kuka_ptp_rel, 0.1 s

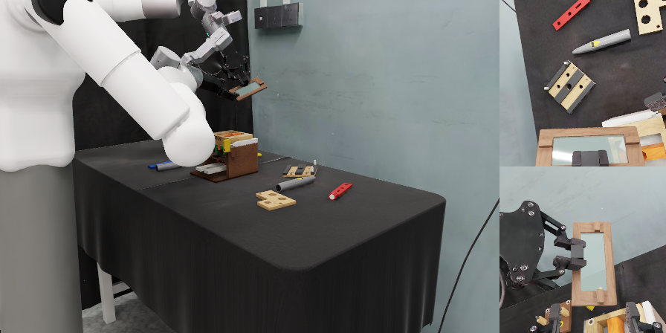R joints 35 25 -58 -117 73 -2 -64, 501 -4 269, 94 25 -25, 8 -84 -54, 60. L joints -105 22 101 -64 -36 20 -59, 577 15 289, 24 -47 -85, -93 15 -35, 16. Camera -209 -975 360, 61 75 -26, 77 -63 -1

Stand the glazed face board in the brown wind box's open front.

R: PTP_REL {A1 -1.26, A2 2.62, A3 1.26, A4 -2.73, A5 0.44, A6 2.62, A7 1.62}
R: GRIP(18.4)
L: PTP_REL {A1 -0.32, A2 0.39, A3 0.59, A4 -1.59, A5 1.00, A6 -0.96, A7 0.00}
L: GRIP(0.0)
